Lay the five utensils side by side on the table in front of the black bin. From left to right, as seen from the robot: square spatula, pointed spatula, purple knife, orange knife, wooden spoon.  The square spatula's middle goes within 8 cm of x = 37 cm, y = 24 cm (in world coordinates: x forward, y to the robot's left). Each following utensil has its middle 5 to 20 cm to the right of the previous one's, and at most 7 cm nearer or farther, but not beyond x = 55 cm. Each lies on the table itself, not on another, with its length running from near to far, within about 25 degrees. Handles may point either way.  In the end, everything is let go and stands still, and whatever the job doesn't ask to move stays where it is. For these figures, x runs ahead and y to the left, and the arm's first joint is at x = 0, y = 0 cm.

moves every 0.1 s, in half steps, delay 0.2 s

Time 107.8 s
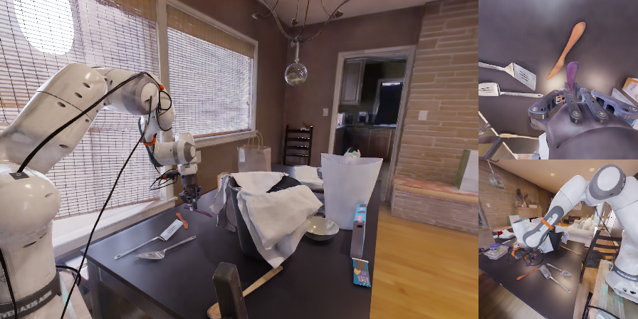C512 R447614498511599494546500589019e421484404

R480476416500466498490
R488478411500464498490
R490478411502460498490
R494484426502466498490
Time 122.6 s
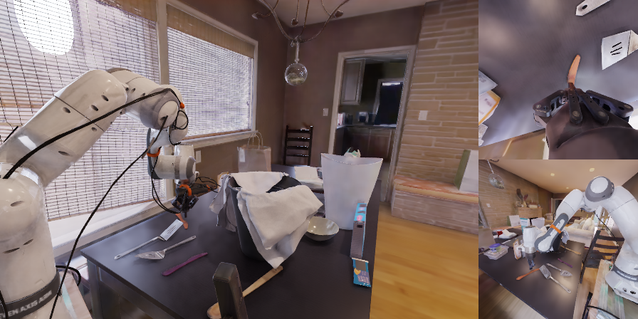C512 R439625503496600509413501450000e437492400

R496486486
R496488488
R497492492
R499498494
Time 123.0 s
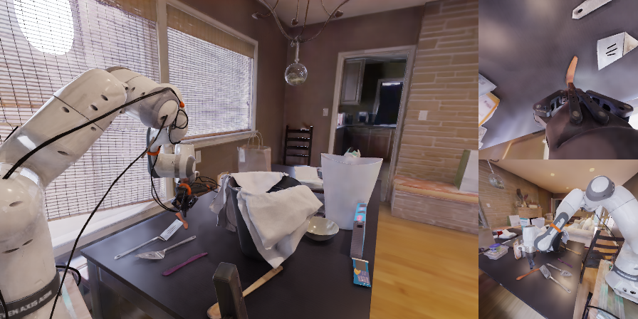C512 R439623502495600507413499451000e437491400

hold
hold
hold
hold
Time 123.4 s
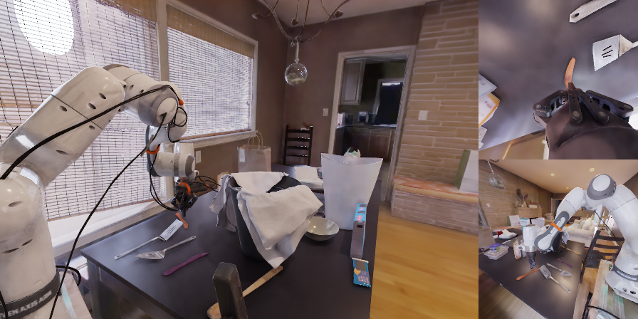C512 R439623501495600506413499451000e437490399

R501502504
R501502504
R501502504
R501500504
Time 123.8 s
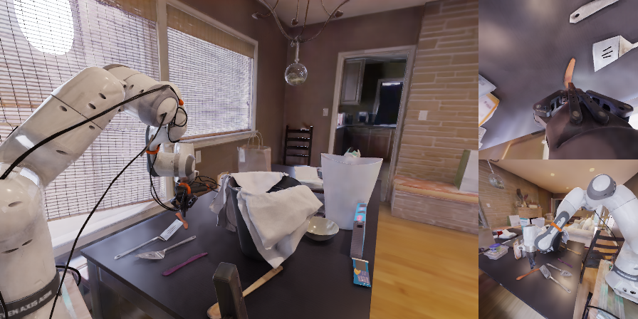C512 R439623501495600506413499451000e437490399

R501502504
R501502504
R501502504502500500540
R501502504502500500540
R501502504502500500540
R501502504502500500530
R501502504500500500521
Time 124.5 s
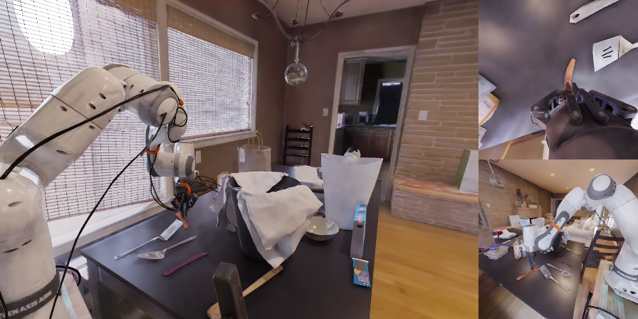C512 R439623501495600507413499451026e437490399

R500502502500500500511
hold
hold
hold
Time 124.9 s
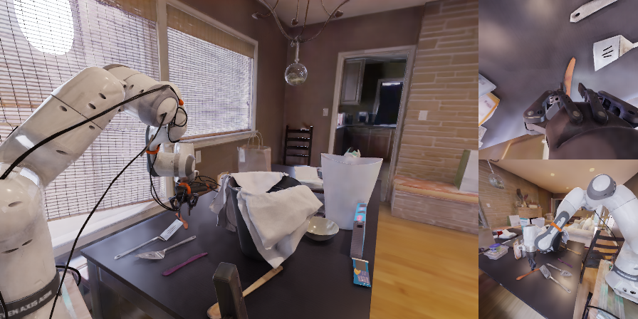C512 R439623501495600507413499451042e437490399

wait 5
R500518502
R500532502500502500500
R501542504
R501544506500504500500
R501538508
